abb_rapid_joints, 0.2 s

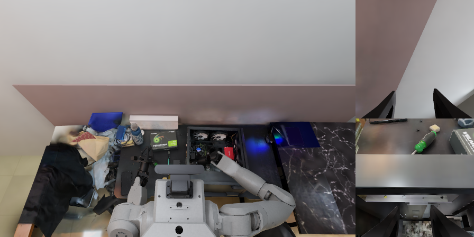R joints -20 -55 54 109 -25 -13 42, 410 -69 131, 4 83 -55, 100 -4 0, 36. L joints -29 9 0 -121 113 16 19, 453 193 301, 88 -24 40, -30 36 88, 44. Camera -86 2 1492, 54 0 -84, -1 -100 -1
T_ROB_R: MoveAbsJ [-19.8,-54.9,54.1,109.3,-25.4,-12.8,41.6], vmax, fine, tool0;
T_ROB_R: g_MoveTo 36.0;
T_ROB_L: MoveAbsJ [-29.3,8.5,0.3,-121.1,112.8,15.7,19.0], vmax, fine, tool0;
T_ROB_L: g_MoveTo 43.7;

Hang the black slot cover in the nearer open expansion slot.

T_ROB_R: MoveAbsJ [-19.6,-56.7,53.7,109.8,-26.2,-11.4,41.9], vmax, fine, tool0;
T_ROB_R: g_MoveTo 37.4;
T_ROB_L: g_MoveTo 45.1;
